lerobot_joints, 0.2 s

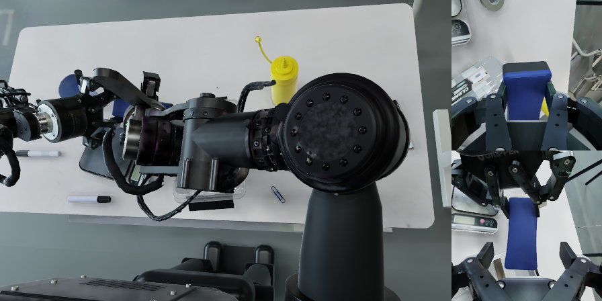R joints 104 -5 -13 92 98 -35 21, 384 80 271, 46 44 -77, 89 -20 41, 87. L joints -99 46 30 -109 -41 19 6, 406 141 236, 48 -39 -78, 80 -17 58, 47. Camera 161 -193 851, 24 17 -95, 7 -98 -16
{"right_j1.pos": 104.0, "right_j2.pos": -5.0, "right_j3.pos": -13.1, "right_j4.pos": 91.8, "right_j5.pos": 98.3, "right_j6.pos": -35.1, "right_j7.pos": 20.8, "right_grip.pos": 100, "left_j1.pos": -98.8, "left_j2.pos": 46.0, "left_j3.pos": 29.9, "left_j4.pos": -109.1, "left_j5.pos": -40.9, "left_j6.pos": 18.9, "left_j7.pos": 5.8, "left_grip.pos": 54}

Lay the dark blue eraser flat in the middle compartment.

{"right_j1.pos": 105.9, "right_j2.pos": -3.8, "right_j3.pos": -16.4, "right_j4.pos": 90.4, "right_j5.pos": 98.7, "right_j6.pos": -32.5, "right_j7.pos": 18.1, "right_grip.pos": 100, "left_j1.pos": -98.8, "left_j2.pos": 46.0, "left_j3.pos": 29.9, "left_j4.pos": -109.1, "left_j5.pos": -40.9, "left_j6.pos": 18.9, "left_j7.pos": 5.8, "left_grip.pos": 36}
